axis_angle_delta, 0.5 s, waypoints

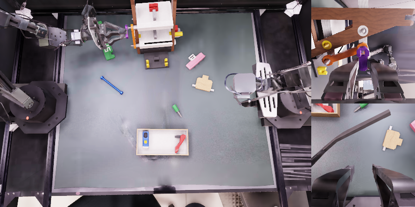R -17 -237 185, 0 34 -94, 100 0 0, 29. L 239 132 143, 7 -100 0, 1 0 100, 14. Camera -160 30 802, 21 0 -98, -2 -100 0

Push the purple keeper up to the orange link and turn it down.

right position: 0.0 0.0 0.0; gripper: 2.9
left position: -0.1 -1.3 0.0; rotation: 0.59 -0.74 -0.33 0.3; gripper: 0.0
